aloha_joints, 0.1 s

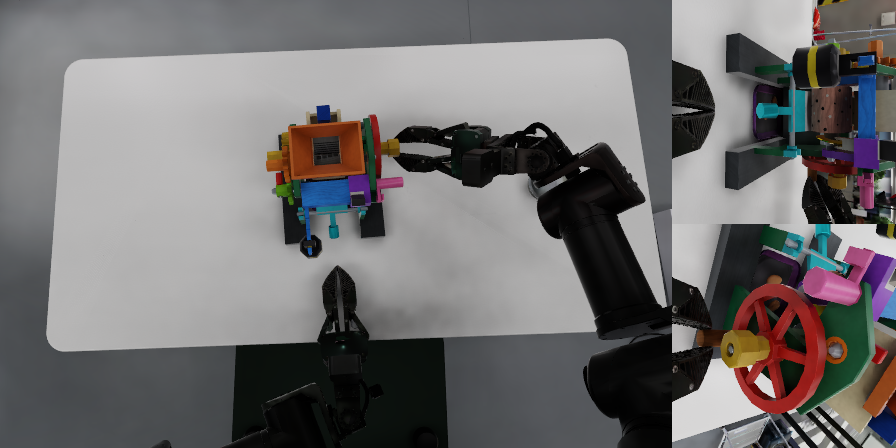R joints -42 -31 42 -49 1 -35 53, 556 -119 79, 26 81 -53, 87 5 50, 17. L joints -1 20 -72 -94 18 -11 72, 334 -4 26, 96 5 -29, 6 -100 0, 0. Camera 284 -8 867, 17 1 -99, -3 -100 -1
[-0.020, 0.343, -1.251, -1.639, 0.323, -0.191, 1.255, 0.00, -0.731, -0.538, 0.736, -0.853, 0.023, -0.616, 0.928, 0.18]

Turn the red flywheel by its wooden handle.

[-0.020, 0.343, -1.251, -1.639, 0.323, -0.191, 1.255, 0.00, -0.809, -0.489, 0.739, -0.745, 0.022, -0.643, 0.961, 0.04]
